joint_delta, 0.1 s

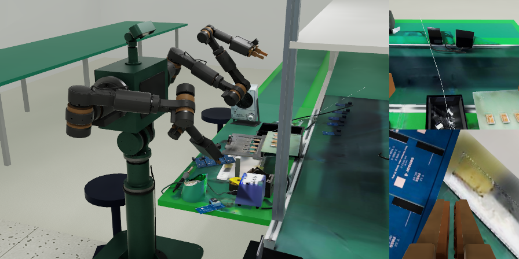R joints -10 117 131 85 29 -47 -75, 328 149 31, 42 44 -79, 77 -63 6, 2. L joints -154 -96 119 -147 13 145 -19, 454 402 476, 93 0 -37, 1 -100 1, 72. Camera 867 -1612 857, -33 88 -34, 94 35 0

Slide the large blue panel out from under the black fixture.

R497501498495499502499499
